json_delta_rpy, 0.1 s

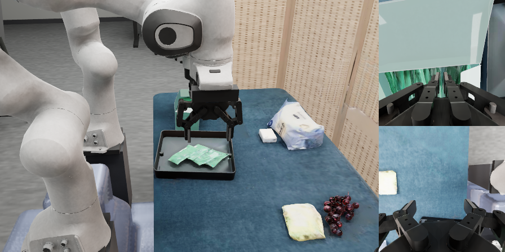R 330 -251 303, 0 1 -100, -100 2 0, 85. L 361 353 112, 2 5 -100, -24 -97 -5, 7. Camera 225 -927 722, 8 87 -49, 100 -9 -1

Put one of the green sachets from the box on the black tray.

{"left": {"position": {"x": 0.0, "y": 0.0, "z": 5.2}, "grip": 0.00}}
